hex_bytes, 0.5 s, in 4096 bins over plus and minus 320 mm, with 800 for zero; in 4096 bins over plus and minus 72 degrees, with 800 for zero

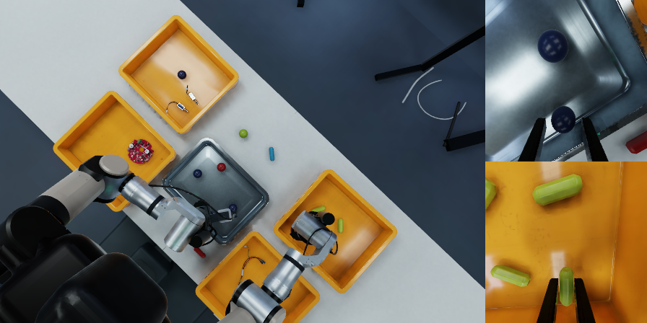R 223 1158 -173, 6 100 -6, -74 0 -67, 17. L -127 1154 -140, 17 99 2, 13 0 -99, 42. Camera 1190, 0 100 5, 100 0 0

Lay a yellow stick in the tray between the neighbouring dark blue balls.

7068DD63281B804692F948F96C867082589374B0D0
